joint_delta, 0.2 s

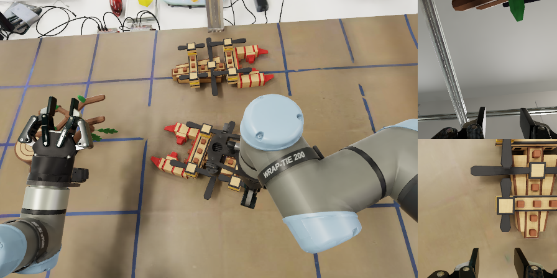R joints 113 -95 118 -114 -90 -47, 337 -79 179, 0 0 -100, 94 -34 0, 42. L joints -63 -65 -145 -133 -57 0, 483 310 333, 97 -10 24, 7 99 16, 41. Camera 181 -18 786, 41 5 -91, -2 -100 -7

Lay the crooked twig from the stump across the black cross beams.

R500500500500500500499 L506485472384376428501
